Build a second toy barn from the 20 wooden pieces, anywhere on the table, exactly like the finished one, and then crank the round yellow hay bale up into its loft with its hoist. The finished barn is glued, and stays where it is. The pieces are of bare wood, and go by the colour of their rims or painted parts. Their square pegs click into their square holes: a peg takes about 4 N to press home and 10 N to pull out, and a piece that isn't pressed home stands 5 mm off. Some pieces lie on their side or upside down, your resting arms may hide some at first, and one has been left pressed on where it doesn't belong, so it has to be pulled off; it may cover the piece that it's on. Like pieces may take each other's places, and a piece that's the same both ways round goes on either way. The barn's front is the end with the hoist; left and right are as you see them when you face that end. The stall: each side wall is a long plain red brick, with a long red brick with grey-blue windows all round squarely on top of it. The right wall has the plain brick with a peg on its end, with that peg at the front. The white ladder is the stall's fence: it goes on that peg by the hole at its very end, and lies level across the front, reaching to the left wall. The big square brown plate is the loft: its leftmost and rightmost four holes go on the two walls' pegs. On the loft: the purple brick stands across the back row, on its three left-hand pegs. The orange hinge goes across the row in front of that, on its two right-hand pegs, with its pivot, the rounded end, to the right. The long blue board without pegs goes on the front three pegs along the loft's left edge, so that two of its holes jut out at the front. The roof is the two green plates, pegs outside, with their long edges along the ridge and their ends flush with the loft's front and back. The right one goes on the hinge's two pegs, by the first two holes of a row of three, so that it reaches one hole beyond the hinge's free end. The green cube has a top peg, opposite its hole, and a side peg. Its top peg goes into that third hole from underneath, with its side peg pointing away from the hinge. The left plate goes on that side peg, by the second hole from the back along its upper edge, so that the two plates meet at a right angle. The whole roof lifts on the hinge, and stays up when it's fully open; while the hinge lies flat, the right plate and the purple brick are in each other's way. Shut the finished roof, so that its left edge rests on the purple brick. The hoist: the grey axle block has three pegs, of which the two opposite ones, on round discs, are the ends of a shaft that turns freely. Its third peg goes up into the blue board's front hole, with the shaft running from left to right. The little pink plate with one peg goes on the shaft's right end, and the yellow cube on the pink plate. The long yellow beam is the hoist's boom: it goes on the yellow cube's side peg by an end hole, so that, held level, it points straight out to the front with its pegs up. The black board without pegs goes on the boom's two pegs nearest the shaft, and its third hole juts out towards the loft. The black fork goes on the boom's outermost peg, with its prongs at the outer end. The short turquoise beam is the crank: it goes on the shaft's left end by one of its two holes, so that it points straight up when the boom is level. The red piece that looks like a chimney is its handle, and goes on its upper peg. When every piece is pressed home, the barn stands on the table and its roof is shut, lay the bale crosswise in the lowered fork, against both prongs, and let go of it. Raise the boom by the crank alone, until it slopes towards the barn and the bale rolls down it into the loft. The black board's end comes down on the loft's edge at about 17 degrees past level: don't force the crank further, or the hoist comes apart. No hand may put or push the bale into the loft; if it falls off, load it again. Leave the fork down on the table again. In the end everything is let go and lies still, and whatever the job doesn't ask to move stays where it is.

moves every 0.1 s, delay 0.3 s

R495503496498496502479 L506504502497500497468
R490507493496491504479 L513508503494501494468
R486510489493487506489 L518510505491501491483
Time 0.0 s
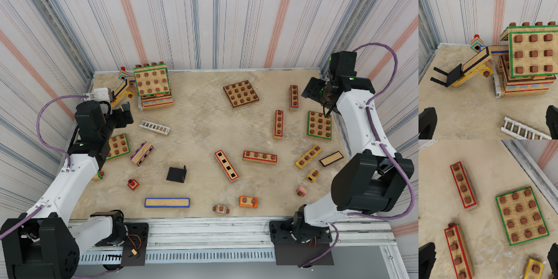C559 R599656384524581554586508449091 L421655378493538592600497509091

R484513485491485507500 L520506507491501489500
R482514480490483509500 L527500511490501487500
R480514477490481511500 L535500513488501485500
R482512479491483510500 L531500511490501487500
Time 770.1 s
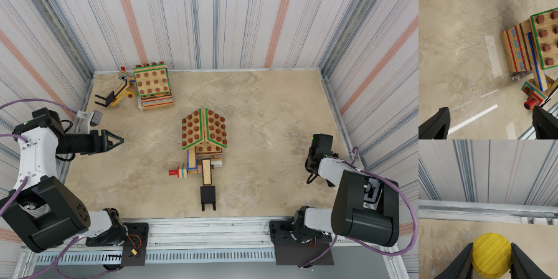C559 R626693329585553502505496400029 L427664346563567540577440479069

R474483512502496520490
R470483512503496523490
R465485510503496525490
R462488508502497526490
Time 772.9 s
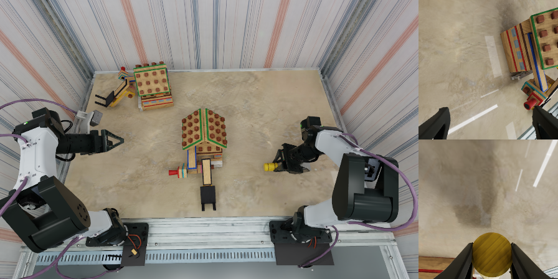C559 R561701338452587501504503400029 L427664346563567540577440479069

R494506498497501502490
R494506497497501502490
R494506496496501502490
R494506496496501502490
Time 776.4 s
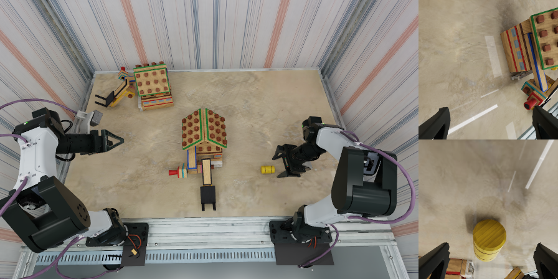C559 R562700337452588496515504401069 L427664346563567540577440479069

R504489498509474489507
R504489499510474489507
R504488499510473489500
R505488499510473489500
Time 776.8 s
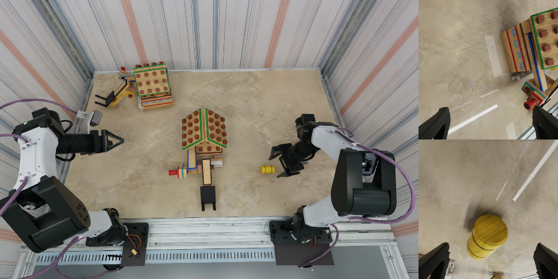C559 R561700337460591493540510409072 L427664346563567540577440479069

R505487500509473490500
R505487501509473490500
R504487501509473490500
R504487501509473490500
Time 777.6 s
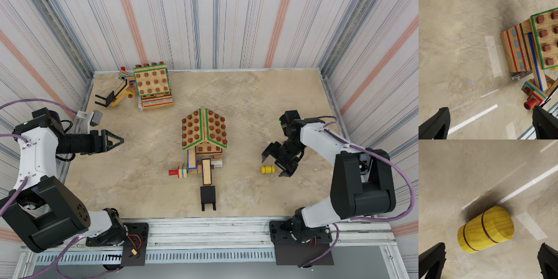C559 R558699336476597490578512438075 L427664346563567540577440479069

R505484504509472489500
R505483504509472490500
R505483504509473490500
R505482505509473490500
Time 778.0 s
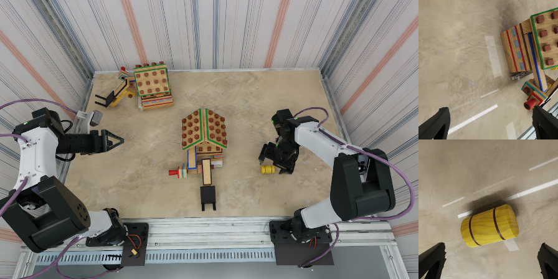C559 R557698336487599491593509464075 L427664346563567540577440479069

R503481505508475491500
R502481505508478492500
R503482505507482493500
R505484504506488494500
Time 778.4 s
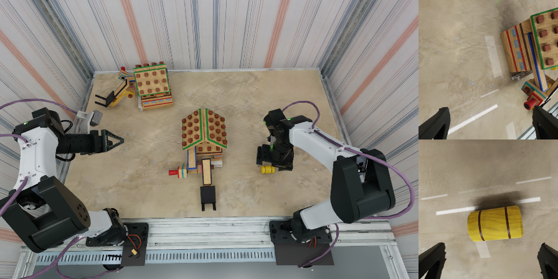C559 R555697336495600494599505488075 L427664346563567540577440479069

R507485504505493495500
R507486504505495496500
R506486504505496497500
R506486504504497497500
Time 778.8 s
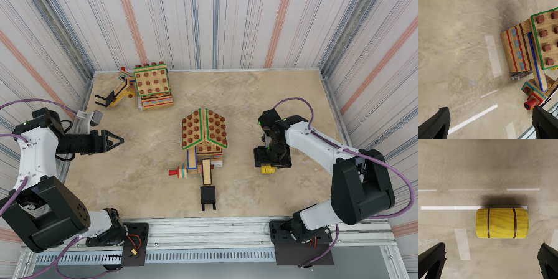C559 R555696336498600496600502500075 L427664346563567540577440479069

R505488504504498498500
R503493502
R503498500
hold
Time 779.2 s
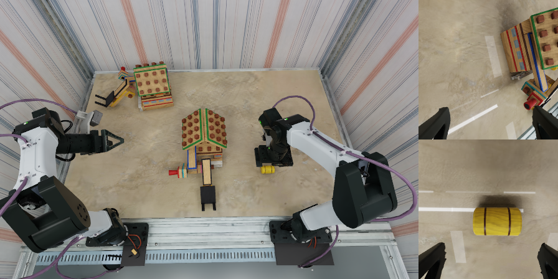C559 R555693337500600499600500503075 L427664346563567540577440479069

hold
hold
hold
R499509504
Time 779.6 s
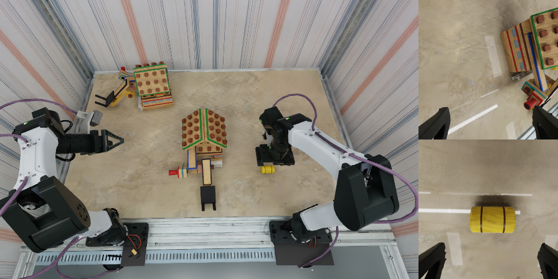C559 R556693337501600500600499504075 L427664346563567540577440479069

R498517507502501502500
R498517506
R498524505
R499526502
R500528502
R500527502499501501500
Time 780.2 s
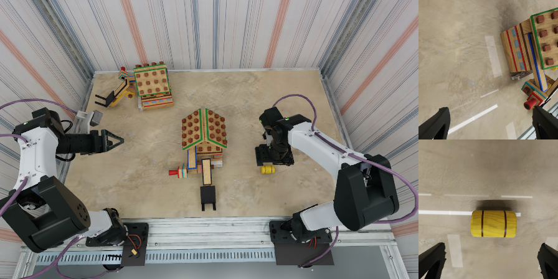C559 R556694338501600502600499504075 L427664346563567540577440479069

R500525502
R500523501498501501500
R500520500
R500520499
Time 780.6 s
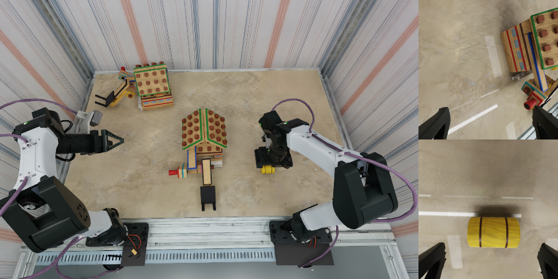C559 R556698338501600502600499504075 L427664346563567540577440479069

R500521497497501500500
R501521496497501500500
R500519497
R500516497
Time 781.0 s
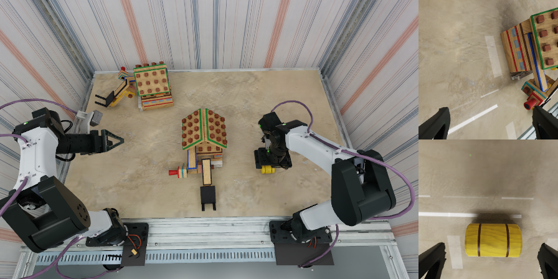C559 R556700338501600501600499504075 L427664346563567540577440479069

R500514498
R500514498
R500514497
R500514497
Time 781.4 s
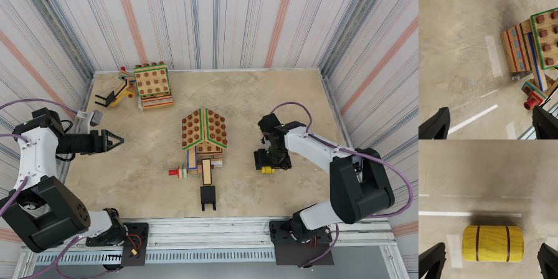C559 R556702338501600501600499504075 L427664346563567540577440479069

R500512498498501500460
R499507500499501501460
R499503501500501501460
R499502500500501501460
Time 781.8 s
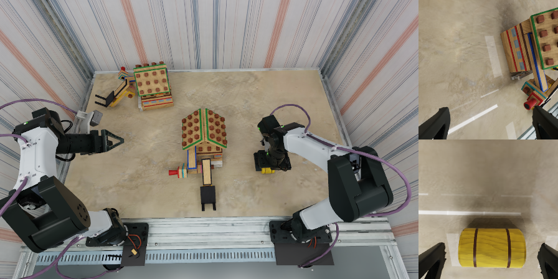C559 R557705337502600499600498504057 L427664346563567540577440479069

R499502500500501501460
R499502500500501501460
hold
hold
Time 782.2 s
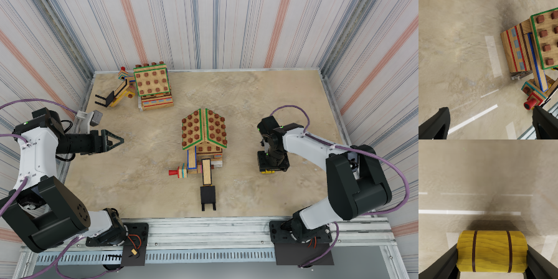C559 R557705337502600499600498504047 L427664346563567540577440479069

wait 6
R500493498499500500490
R501485497
R499480498
R497476500500501499490
R493471501
R489470500500502498490
R485466497500502497490
R482463494499502496490
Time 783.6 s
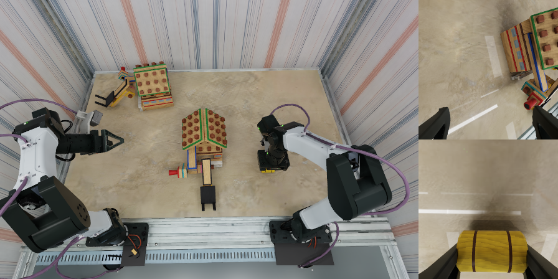C559 R556703338502600499600498503047 L427664346563567540577440479069

R477455491500503494490
R474450489500504493490
R471445484501504492490
R471443480501505491490
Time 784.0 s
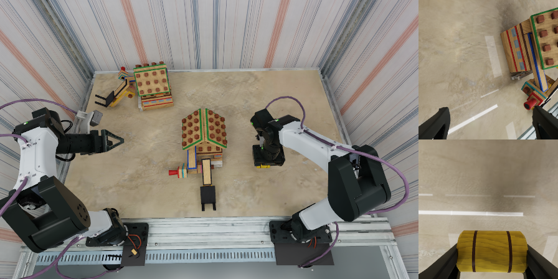C559 R550696339501600500600499504047 L427664346563567540577440479069

R471446476502505492490
R471448474503506493490
R473464473504506494490
R474478474505506495490
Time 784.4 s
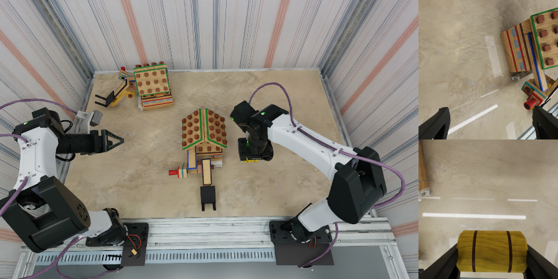C559 R535680338501600506600498505047 L427664346563567540577440479069

R475489475505506496490
R486492484504506496490
R484496486506506498490
R482501485507505500490
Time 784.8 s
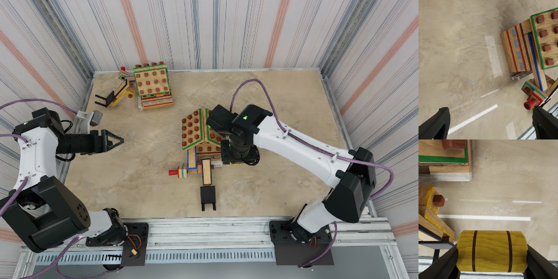C559 R520672329502599511600498505047 L427664346563567540577440479069

R474507481507503501490
R479507486506502501490
R481511485506503501490
R481513483507503501490
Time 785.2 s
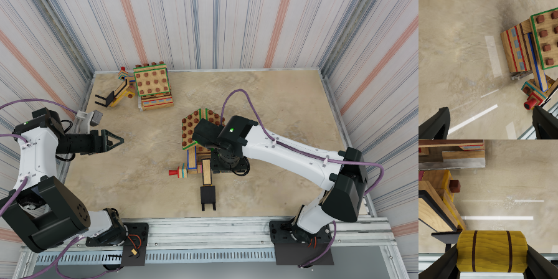C559 R513673323501599514600498503047 L427664346563567540577440479069

R477515477507503501490
R482510483506502501490
R485511483506503502490
R487511482506502503490
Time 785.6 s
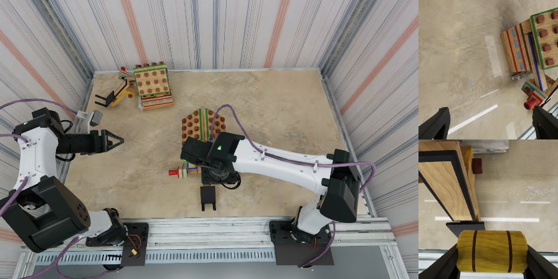C559 R506678315500599516600499504047 L427664346563567540577440479069

R486513479507501502490
R487510483506500502490
R492511492505501501490
R497512499504501500490
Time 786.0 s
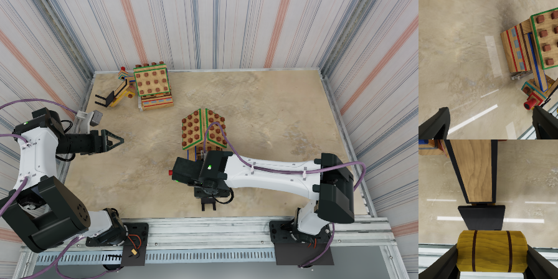C559 R502683308498598518600501505047 L427664346563567540577440479069

R500513500504500499490
R500510500504500499490
R500508500504500499490
R500506501504500499490
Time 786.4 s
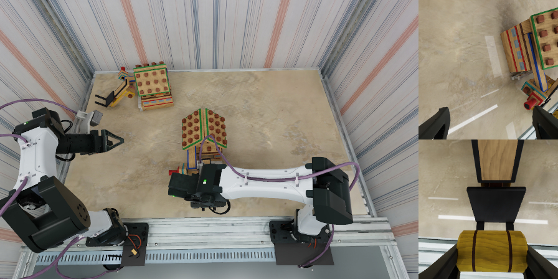C559 R500688305498598518600501506047 L427664346563567540577440479069

R502506501504500499490
R502503501504500499490
R503503501504500498490
R503503501504500498490
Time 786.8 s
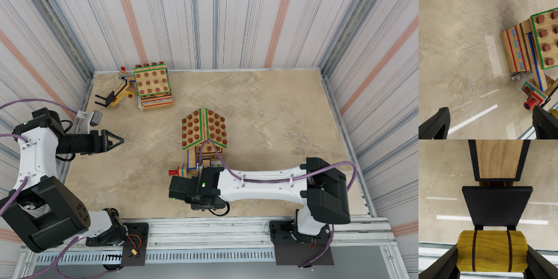C559 R500692305498598518600501506047 L427664346563567540577440479069

R504504501504500497490
R504502501504500498490
R502499501504500498490
R502498501504500499490
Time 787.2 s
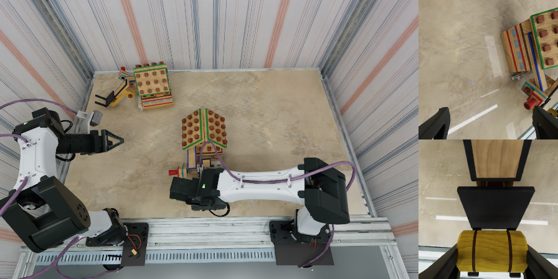C559 R500694305499598518600500506047 L427664346563567540577440479069

R502497501504500499490
R502497501504500499490
R502497501503500499490
R502497502
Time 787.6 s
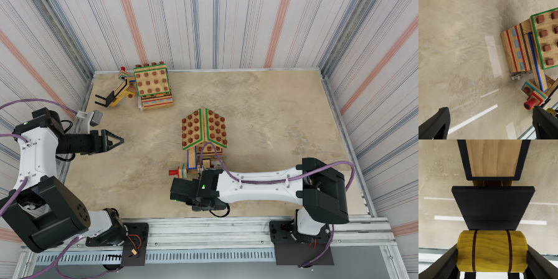C559 R500694305499598519600500506047 L427664346563567540577440479069

R502498502
R502498501
R502498500
R502498500
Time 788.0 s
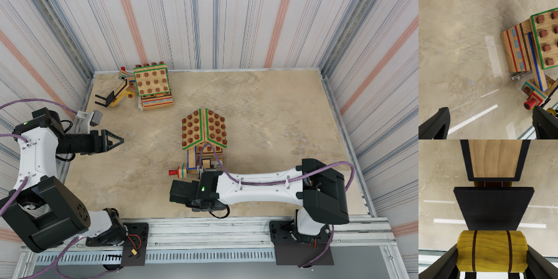C559 R500694305499598522600499506047 L427664346563567540577440479069

R502498499
R502498499
R502498499
R502499499
R501498499
hold
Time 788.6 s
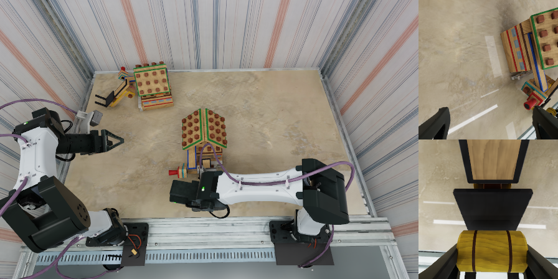C559 R501694305500598522600499506047 L427664346563567540577440479069

hold
hold
R499498500
R498499500
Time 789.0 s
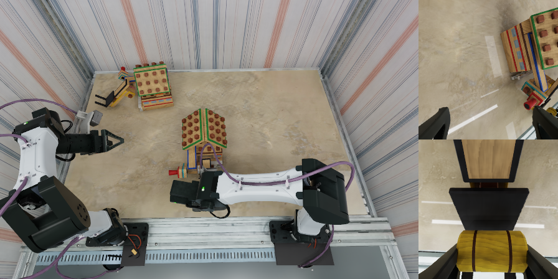C559 R501694305500598522600498506047 L427664346563567540577440479069

R498498500
R498498500
R498499500
R498499500
R497501501501500501490
R495504502503500502490
R494506503504500502490
R495508502503500502490
R495510502503500502490
R497512502
R499514502502500500490
R499513502
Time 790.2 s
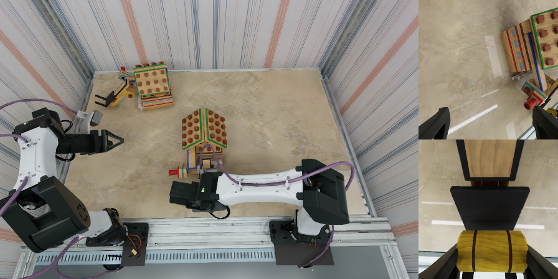C559 R501694305500597523600499506047 L427664346563567540577440479069

R498511502
R498511502
R498511502
R498511502
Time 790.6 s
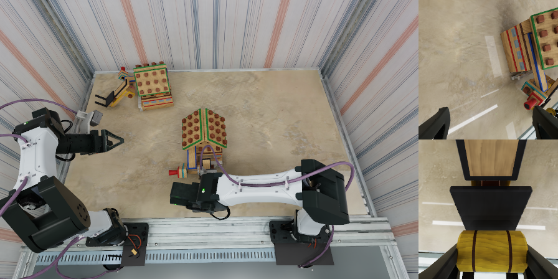C559 R501695305500597523600499506047 L427664346563567540577440479069

R498511502
R499510502
R500508501
R500505501
R500502501
hold
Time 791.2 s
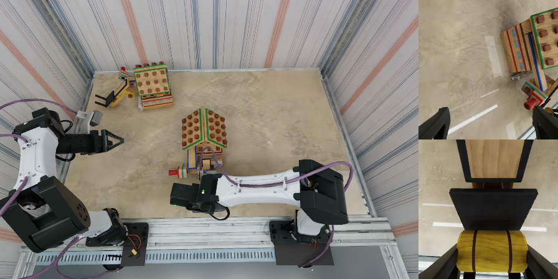C559 R500696305499597524600499506047 L427664346563567540577440479069

hold
hold
hold
hold
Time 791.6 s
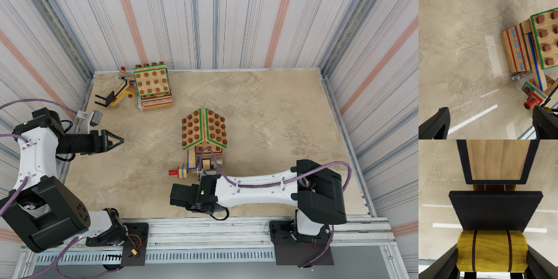C559 R500697305499597525600499506047 L427664346563567540577440479069

hold
R501500500500500500514
R501500500500500500513
R501500500500500500512
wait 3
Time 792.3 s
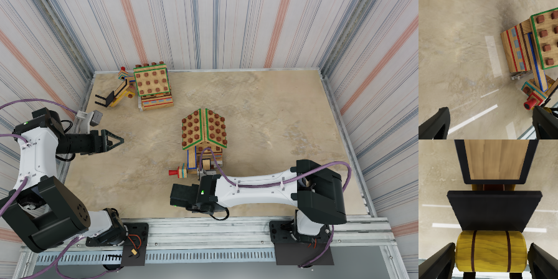C559 R500697305499597525600499506059 L427664346563567540577440479069

R501493498500500499500 L503501500503504501474
R503487497 L507502500507508503474
R505481495500500498500 L510504500510511504486
R506474494 L511504500513513504500
R502466494 L514505499516515505500
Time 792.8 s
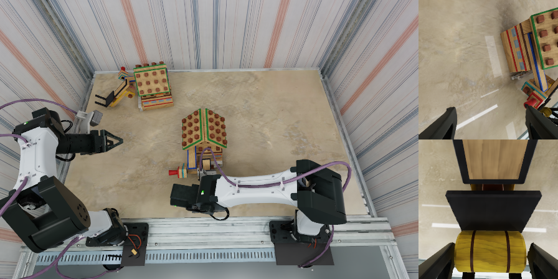C559 R500697305500597525600499506059 L427664346563567539577440478045

R500459494501501501500 L517505498519518505500
R502459496504501502500 L520505497521520505500
R505461498506501503500 L520503498523520504500
R511463502510502502500 L520503498524521504500
